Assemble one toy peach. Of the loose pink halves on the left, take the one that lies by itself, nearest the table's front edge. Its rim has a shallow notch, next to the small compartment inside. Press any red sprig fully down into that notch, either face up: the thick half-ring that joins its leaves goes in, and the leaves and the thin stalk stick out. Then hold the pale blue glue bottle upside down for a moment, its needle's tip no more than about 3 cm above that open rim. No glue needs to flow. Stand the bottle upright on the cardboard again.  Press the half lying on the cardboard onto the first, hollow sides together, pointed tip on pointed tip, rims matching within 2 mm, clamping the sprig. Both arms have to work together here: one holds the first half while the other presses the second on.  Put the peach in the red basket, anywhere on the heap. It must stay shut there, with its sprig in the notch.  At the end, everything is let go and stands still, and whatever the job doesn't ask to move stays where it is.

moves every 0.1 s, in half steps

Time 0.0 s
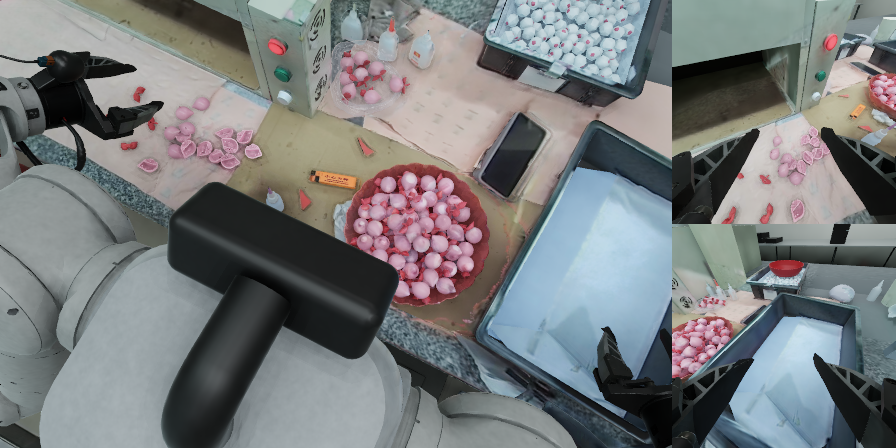C576 R600672255507558581599504489082e523653179 L424671348562559551563500422082e404654242

L496510502504514505460
L495520502509526511460
L489534505515542518471e432464524
L487542506518554520491e415452536
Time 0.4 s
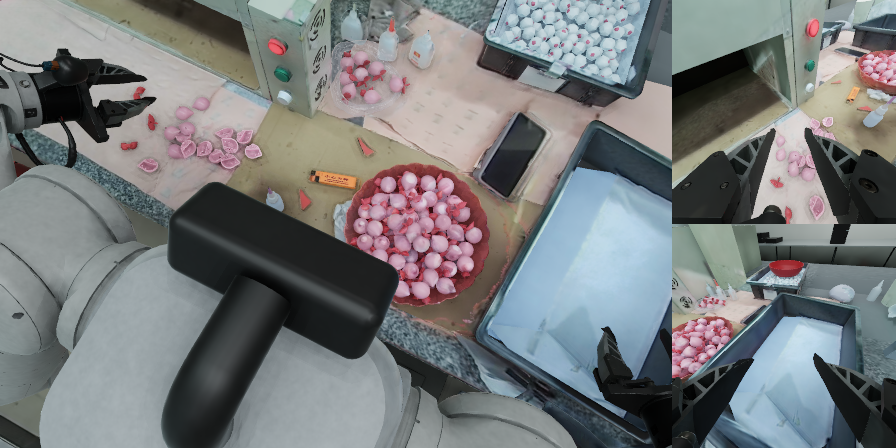C576 R600672255507558581599504489082e523653179 L423675349568560542542514410041e397650246

L479552503516556526500
L482550504516556526500
L483546506517556523500e438452561
L484544507519558522500e436442562
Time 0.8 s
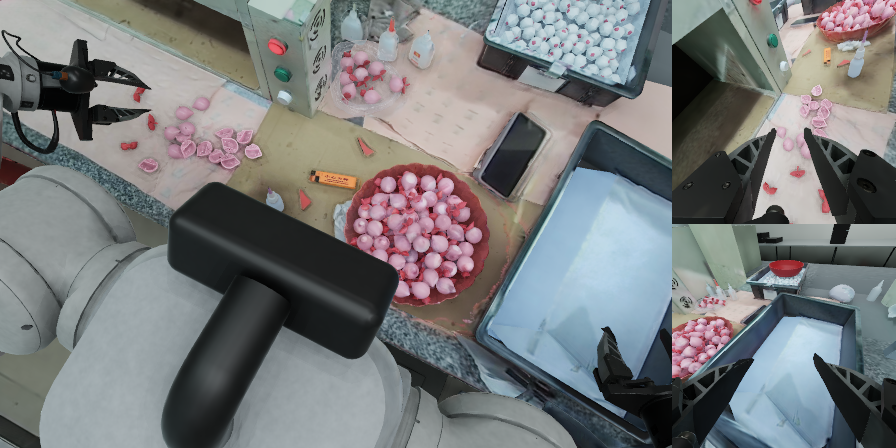C576 R600672255507558581599504489082e523653179 L419685349570568521499531405040e384642257

L477546502518558525500
L478544505518558525500
L478540510519558522500e467452568
L479534512520558520500e468444565
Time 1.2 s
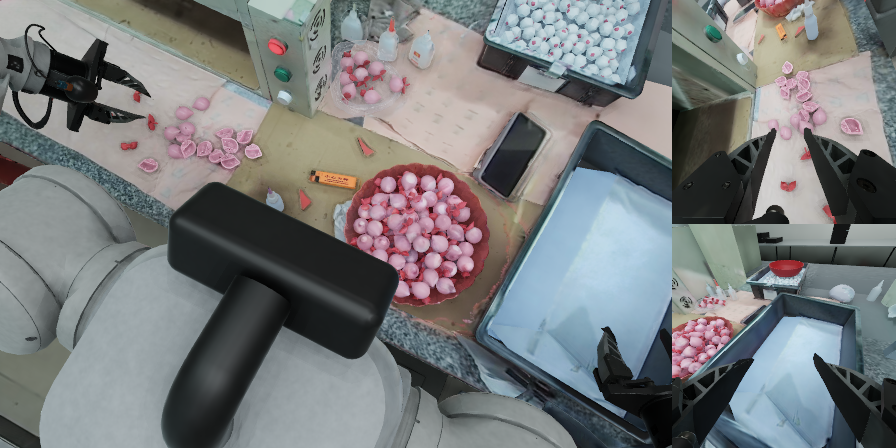C576 R600672255507558581599504489082e523653179 L415694350564577503455541421040e377633270

L473536503519558522500
L474536505521558521500
L480530509521556521500e458346591
L487514510511532510500e458304600
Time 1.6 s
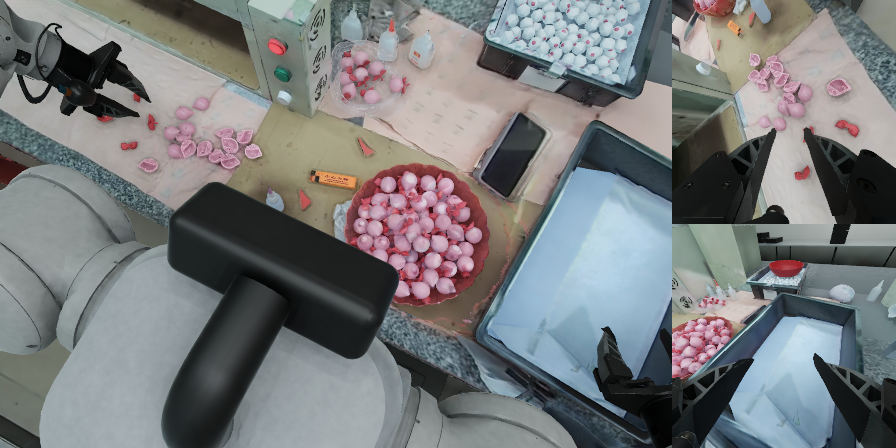C576 R600672255507558581599504489082e523653179 L411699353555584497428545446040e373623281

L474530490510550517500e483288628
L470548478513568523500e511336627
L482556475515584524500e530392614
L499554470510578517500e532440591
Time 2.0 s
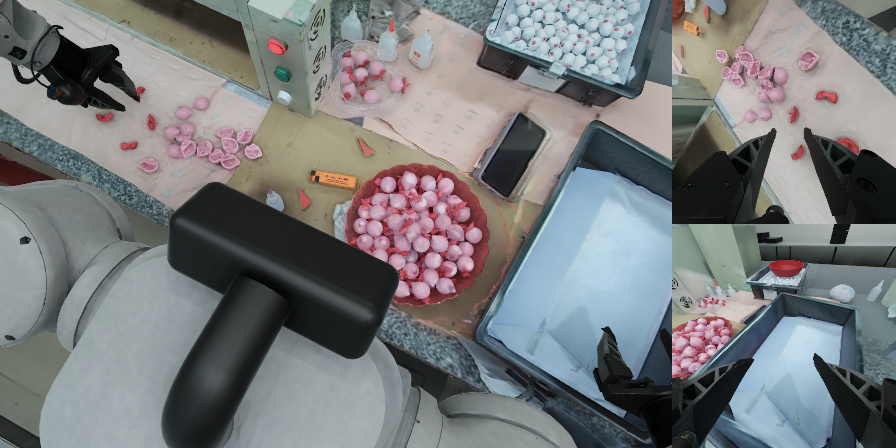C576 R600672255507558581599504489082e523653179 L405703355542590493412539474040e371600293

L502542471504562514500e526470563
L498524481500532509500e514488531
L497508493499508503500
hold
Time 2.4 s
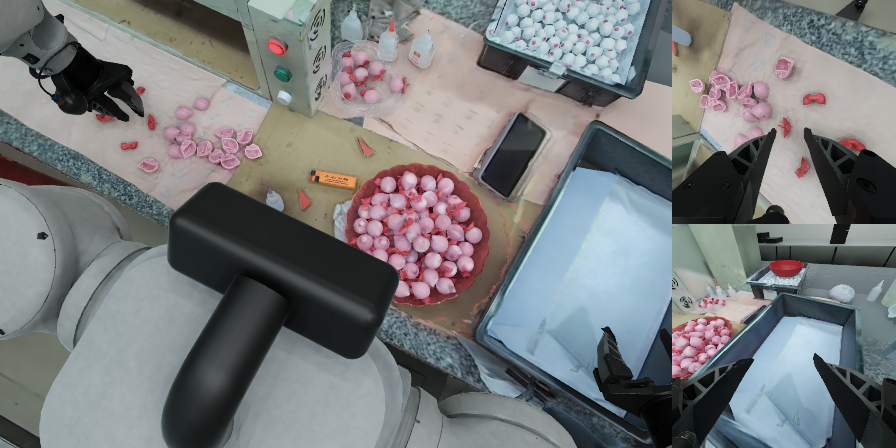C576 R600672255507558581599504489082e523653179 L405707352535592486407535493040e374597300

hold
hold
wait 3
L505512498495498498476
L511522495490496498476
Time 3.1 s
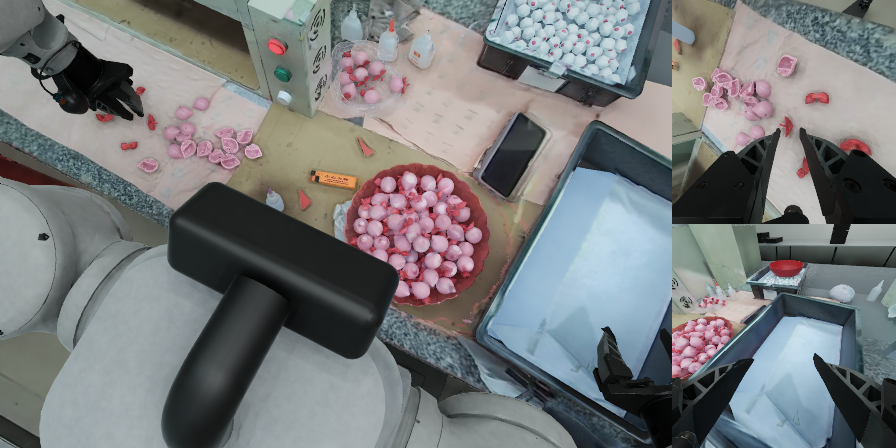C576 R600672255507558581599504489082e523653179 L406708352537592485407536491024e375597302

L511530491491498500487
L512532488
L508526488
L505518491e523486531
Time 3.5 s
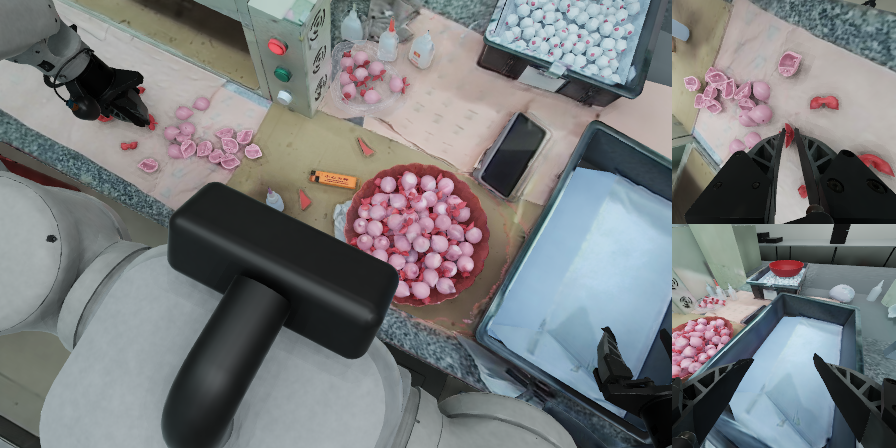C576 R600672255507558581599504489082e523653179 L408714350538591483408537489017e379596308

L503510497e518486525
L500498504
L505496506
hold
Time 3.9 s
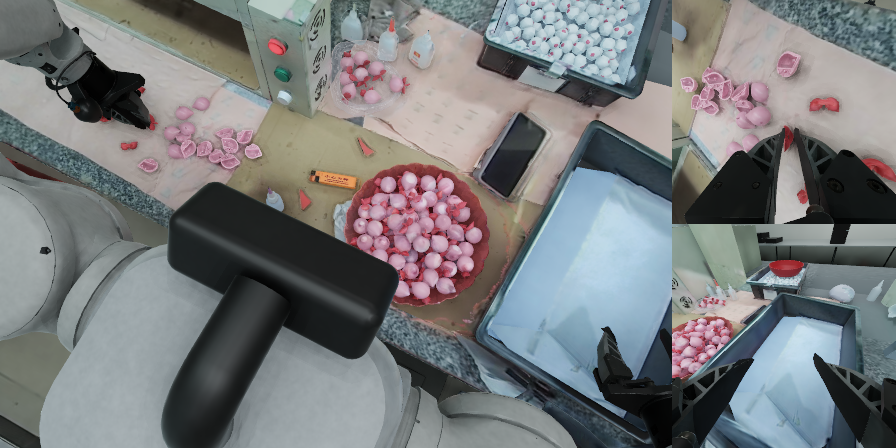C576 R600672255507558581599504489082e523653179 L408714350537591483407536489017e381594311

hold
hold
L502500499498500501492
L502500499498498501492
L500500500500500500490
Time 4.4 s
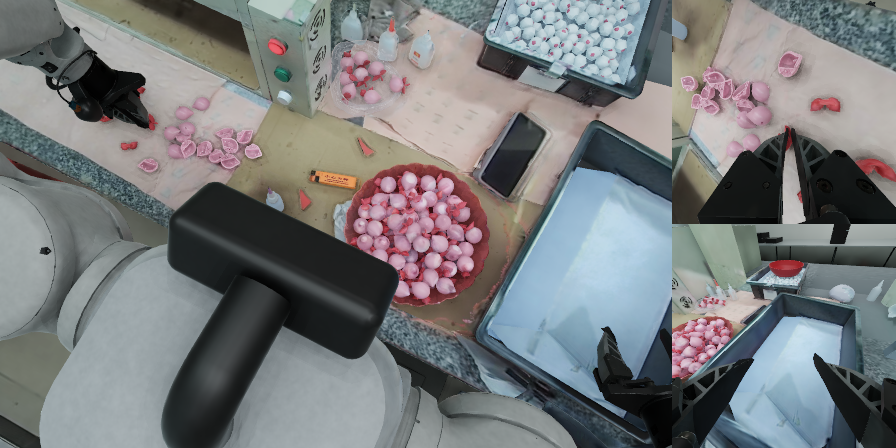C576 R600672255507558581599504489082e523653179 L408714350537591482407536488007e381594311

L500500500500500500492
L500500500500500500495
L500500500500500500495
L500500500500500500495
L500484500
L500470500
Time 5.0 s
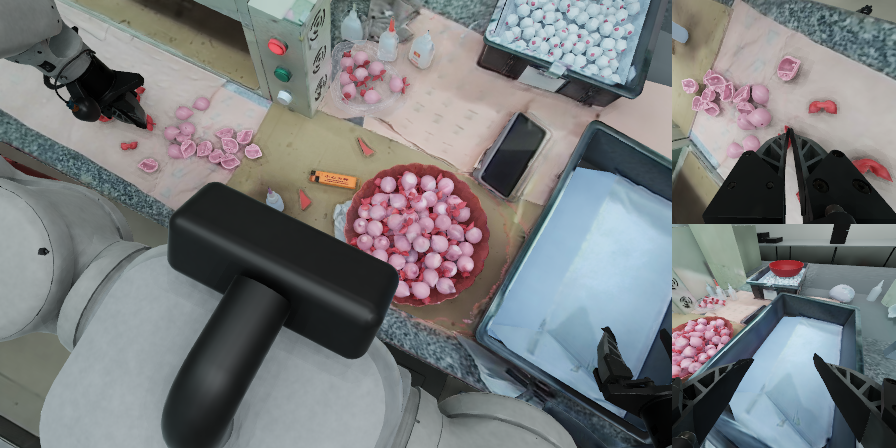C576 R600672255507558581599504489082e523653179 L407712349536591481407535488006e379595308

L509458500501484506495
L514450496499468513495
L527460488497452517495e452554399
L527474481495442524495e467542418
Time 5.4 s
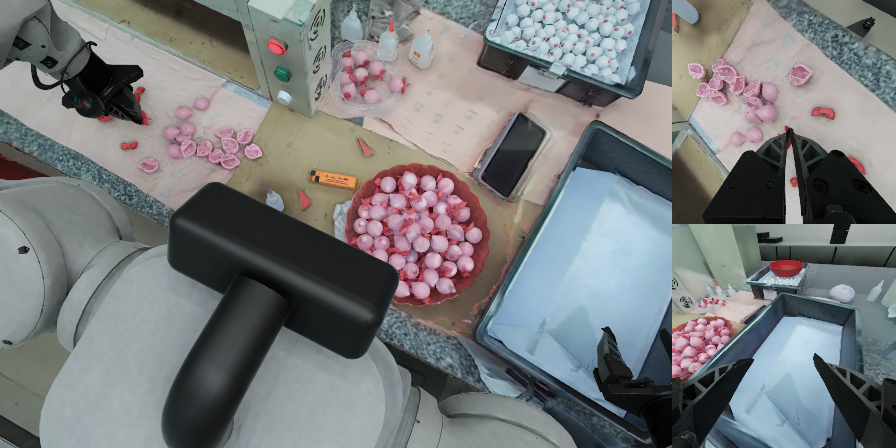C576 R600672255507558581599504489082e523653179 L408707349529595488408524469006e372600295

L525484467491436528495e479528439
L522492457489438529495e487516462
L522498461490446526495
L519500469492448526495
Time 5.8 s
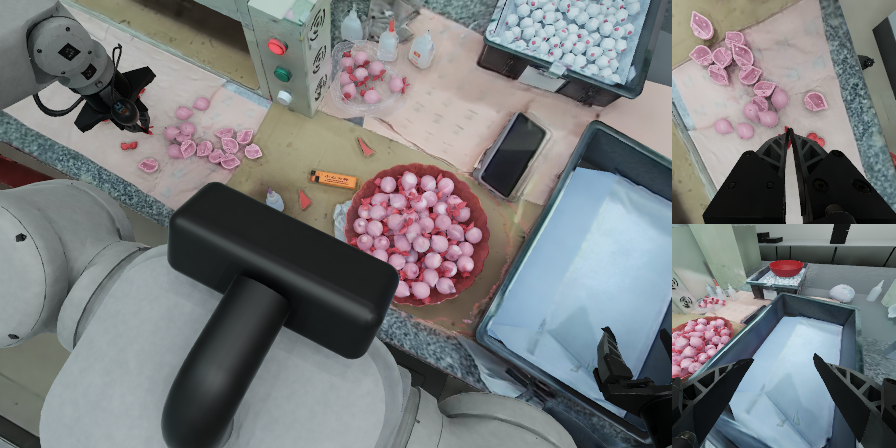C576 R600672255507558581599504489082e523653179 L411706344514599492426505433005e369603288

L518500472492450526495
L515500471492452526495
L516500473492452526495
L517500475492452526495
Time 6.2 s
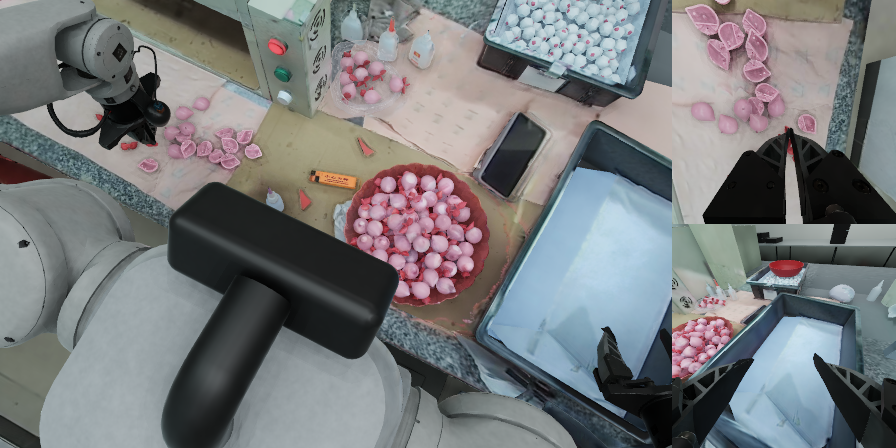C576 R600672255507558581599504489082e523653179 L414706338499599489458489410005e371601293

L512506477492456526495
L508512479494458525495
L496522486497478517495
L487530491497498508495
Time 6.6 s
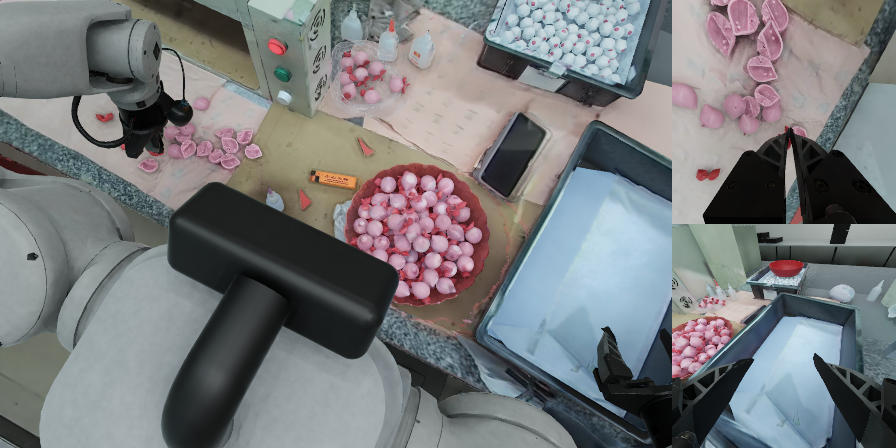C576 R600672255507558581599504489082e523653179 L416709335488598483487482403005e377594305

L488520492
L493508494
L497502497
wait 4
L497502499
L495504498
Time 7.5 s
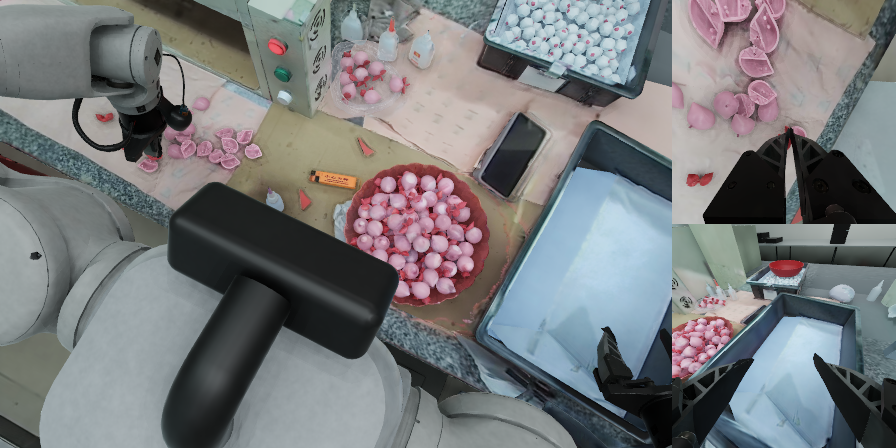C576 R600672255507558581599504489082e523653179 L415711334487598482487480403005e378594307

L493506499
L495506498
L496506500
L497506499
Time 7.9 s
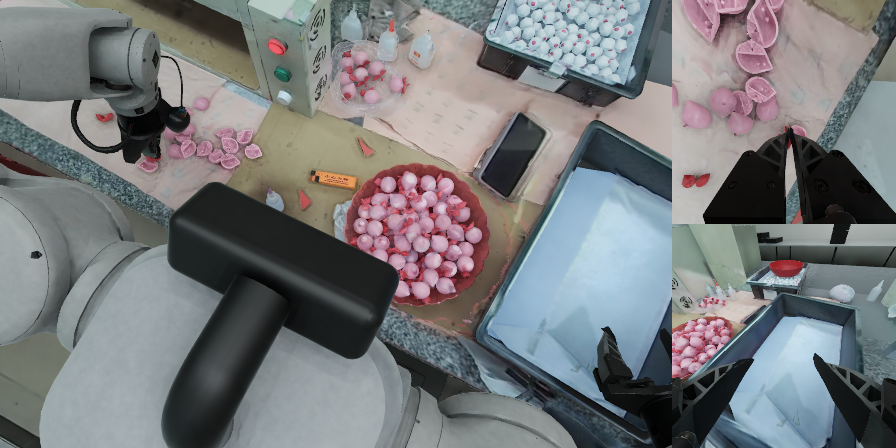C576 R600672255507558581599504489082e523653179 L413712334487597482487480403005e378594307

L497508499
L497508499
L495508498
L497508499
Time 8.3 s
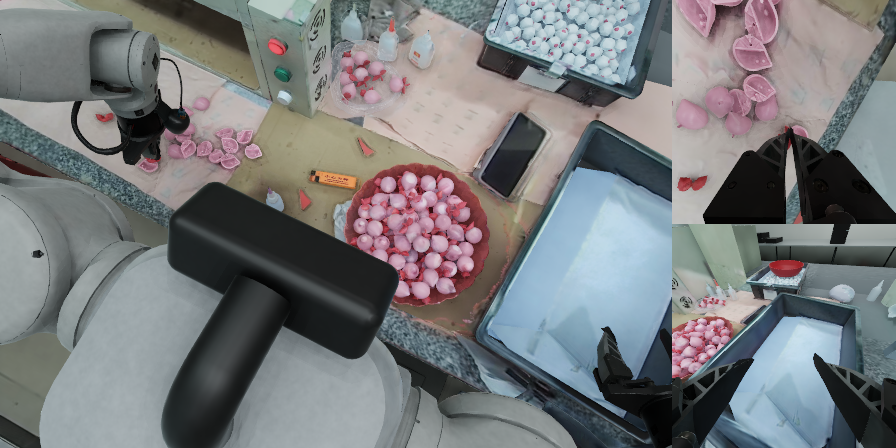C576 R600672255507558581599504489082e523653179 L413713334487598482487480403005e379594308

L497504499
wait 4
L500502500
hold
L500504500
L500500500
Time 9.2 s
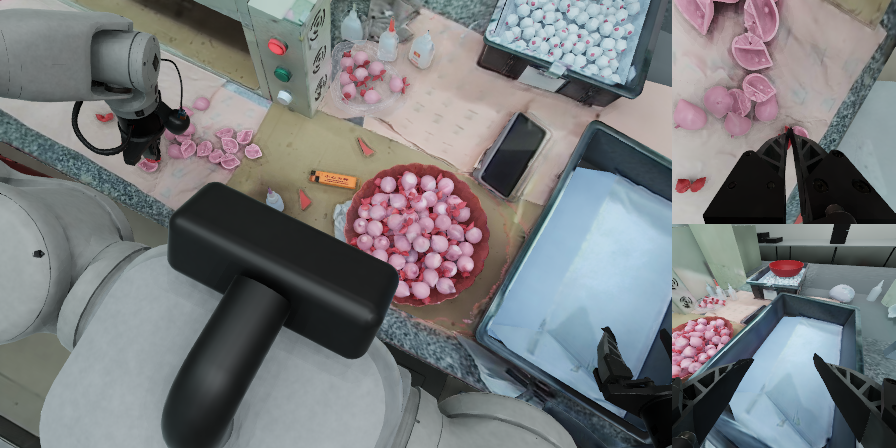C576 R600672255507558581599504489082e523653179 L413714334487597482487480403005e379594308

hold
hold
hold
hold
L500500500500500500514
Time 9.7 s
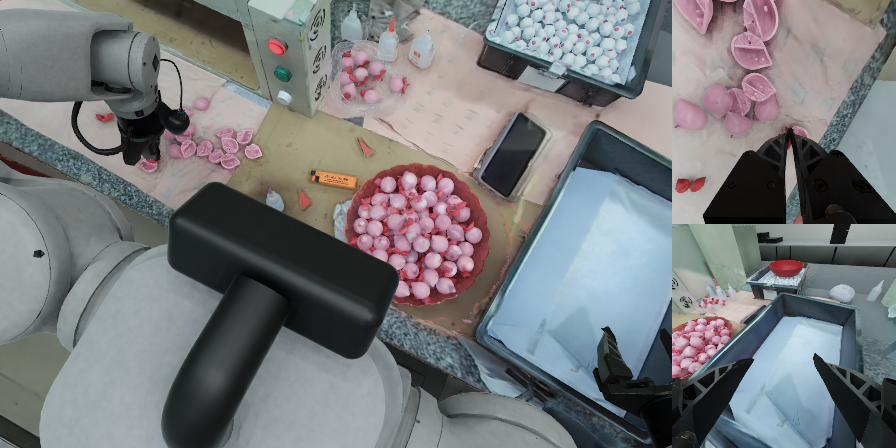C576 R600672255507558581599504489082e523653179 L413714334487597482487480403006e379594308

L500500500500500500512
L500500500500500500509
hold
hold
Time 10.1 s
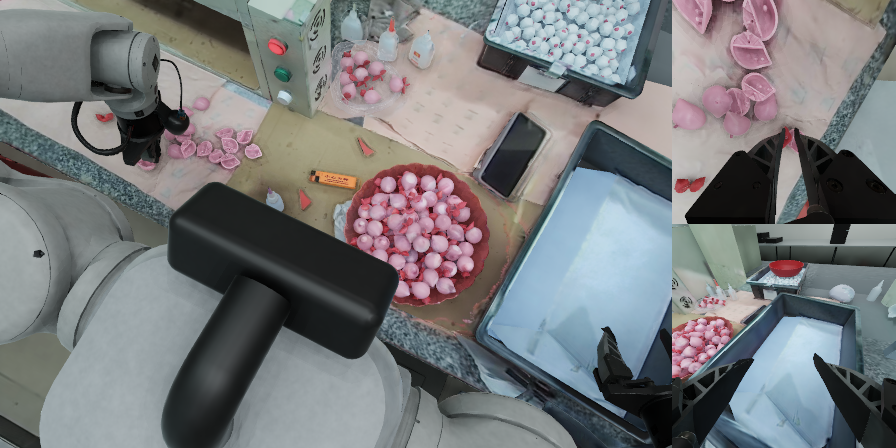C576 R600672255507558581599504489082e523653179 L413714334487597482487480403016e379594308

hold
L503492503
L504484505
L506472508
L507462510
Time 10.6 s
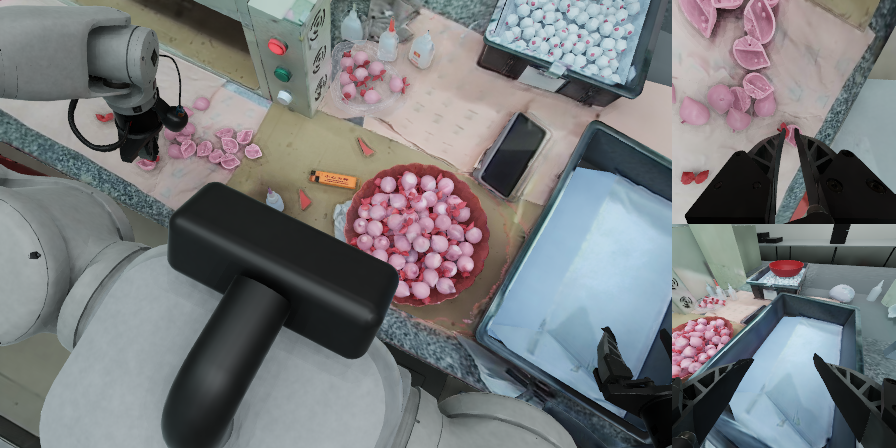C576 R600672255507558581599504489082e523653179 L413710334486597481487479403016e377594306

L510464513
L510472513
L506486508
L504494505
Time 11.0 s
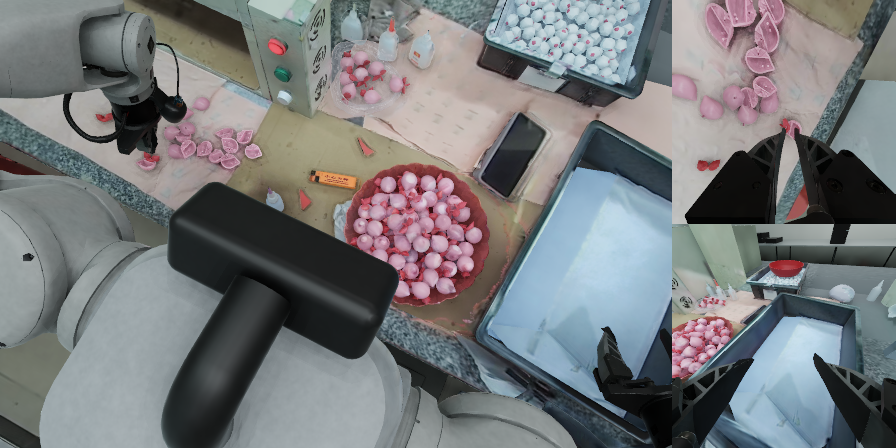C576 R600672255507558581599504489082e523653179 L414705335486597482487480403016e375596303

hold
hold
hold
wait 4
L513496490506494489533
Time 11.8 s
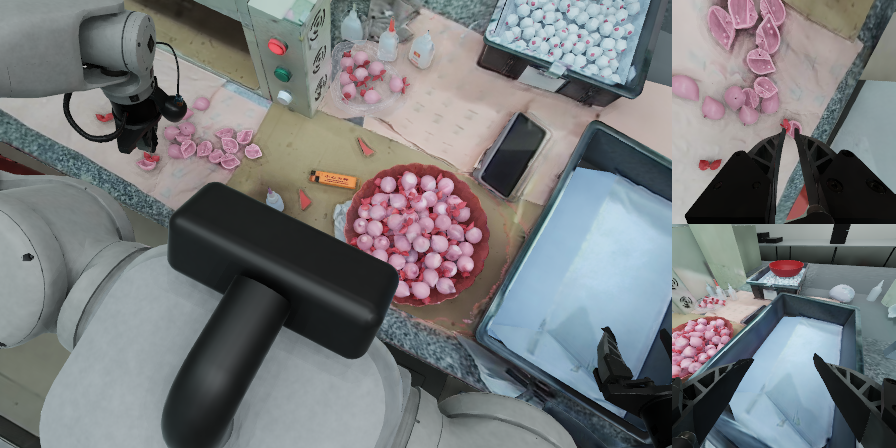C576 R600672255507558581599504489082e523653179 L414705335488598483487481403023e374597299

L524490480509486476533
L542486466513476461520
L553480463520472452500
L555480451520470447500
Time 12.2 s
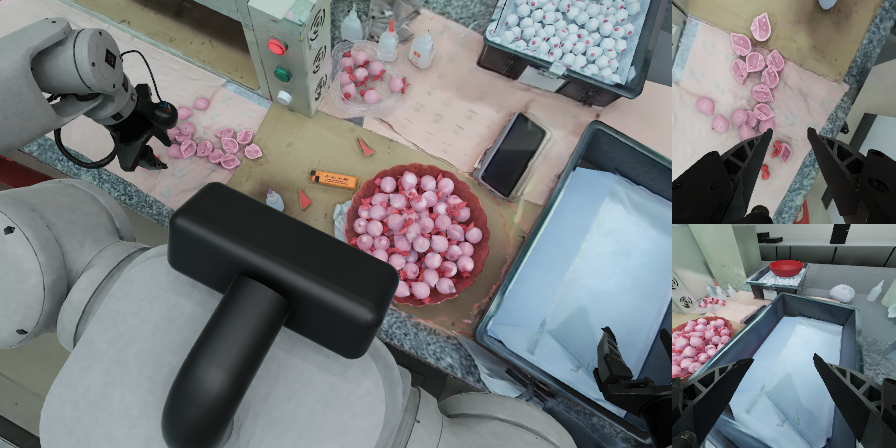C576 R600672255507558581599504489082e523653179 L424701329517598495498495400049e368611273

L548480452518468448500
L548482452516468449500
L549484454518468448500
L551490453518468448500
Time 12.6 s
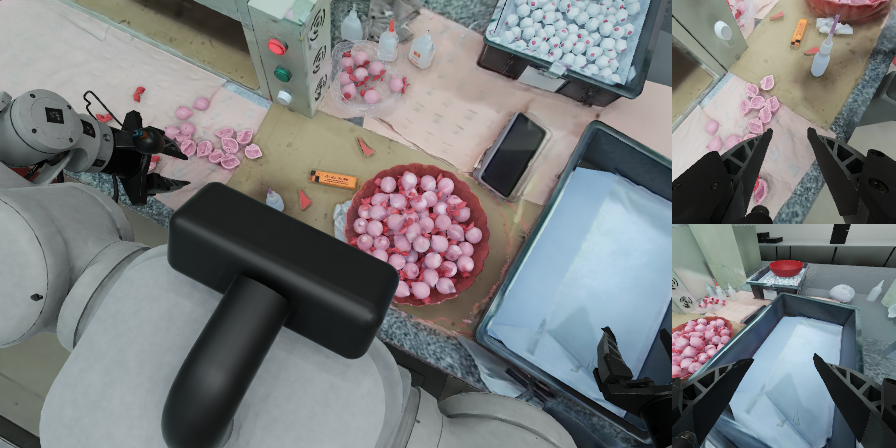C576 R600672255507558581599504489082e523653179 L435697321552584516518507402049e376620240

L551494453516468449500
L556502453514470450500e598526381
L556510455514468450500e605528398
L561520461516468449500
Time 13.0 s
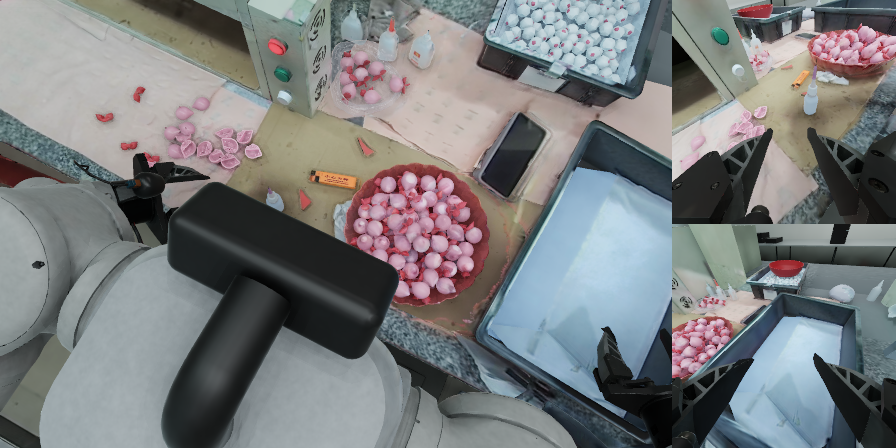C576 R600672255507558581599504489082e523653179 L447697313573557538540509409049e393625218

L564526462516468449500
L563532465514470450500
L564534467515472451500
L548528476510478465500
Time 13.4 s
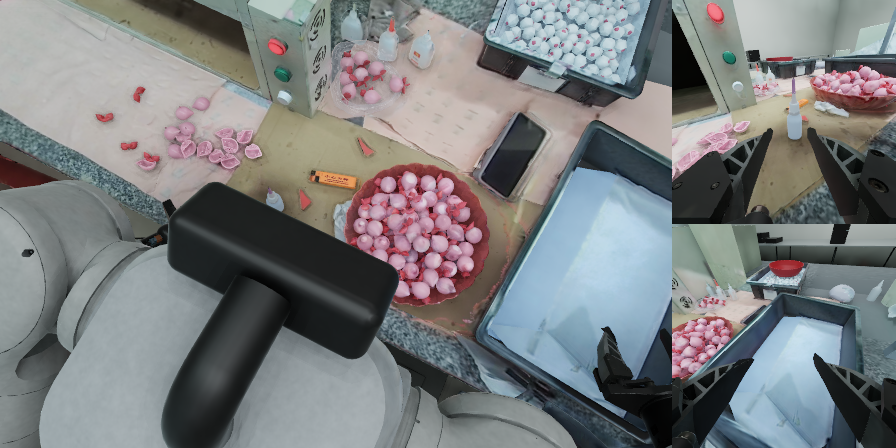C576 R600672255507558581599504489082e523653179 L459702306578525558559503419049e409631211

L535520484506484475500
L515508495503492488500
L505504498
hold
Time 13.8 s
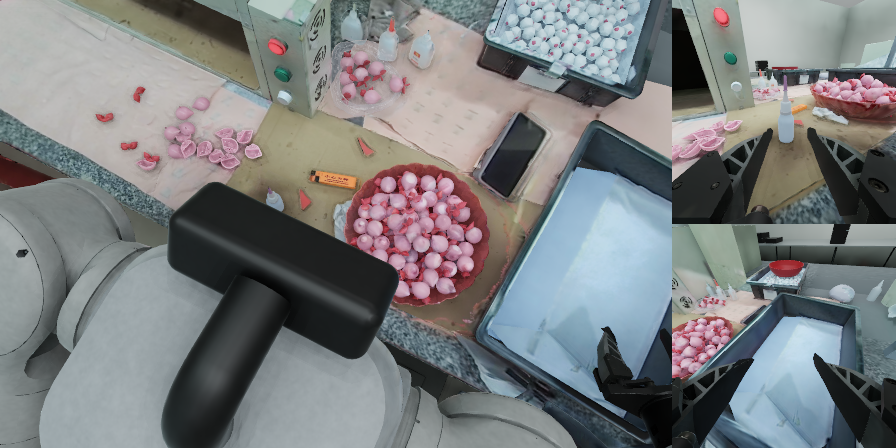C576 R600672255507558581599504489082e523653179 L462704304576518562563500422049e414634211

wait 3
L515510513
L527518525
L541518536
L544514539
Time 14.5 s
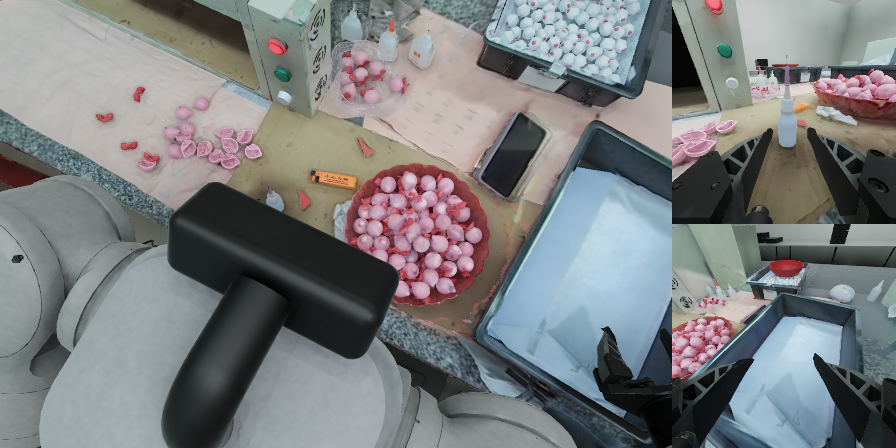C576 R600672255507558581599504489082e523653179 L467707309576518562563500422049e415638213

L537508529
L527504521
L513504509
L504500505
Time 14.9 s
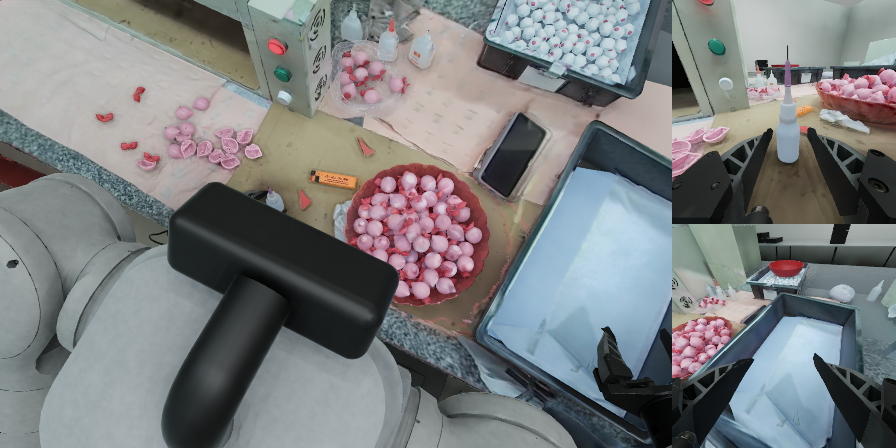C576 R600672255507558581599504489082e523653179 L472708313576518562563500422049e418641215

hold
hold
L500500500500500500494
L500500500500500500494
L500500500500500500488
